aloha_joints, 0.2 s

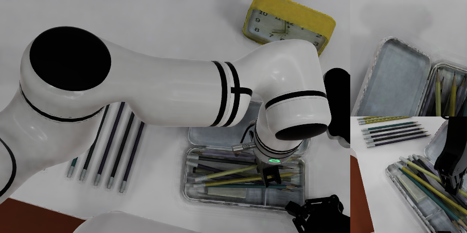R joints 22 72 -171 -80 -163 25 203, 249 -151 25, 29 69 -67, 92 -39 0, 0. L joints -89 -121 -35 -43 102 -65 -6, 305 -87 36, 4 -9 -100, -89 -46 1, 6. Camera 109 9 752, 32 8 -94, 25 -97 0
[-1.550, -2.118, -0.619, -0.750, 1.785, -1.127, -0.104, 0.09, 0.377, 1.263, -2.982, -1.389, -2.845, 0.435, 3.544, 0.00]

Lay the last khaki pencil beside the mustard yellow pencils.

[-1.428, -1.887, -0.543, -1.110, 1.783, -1.117, -0.067, 0.04, 0.377, 1.263, -2.982, -1.389, -2.845, 0.435, 3.544, 0.00]
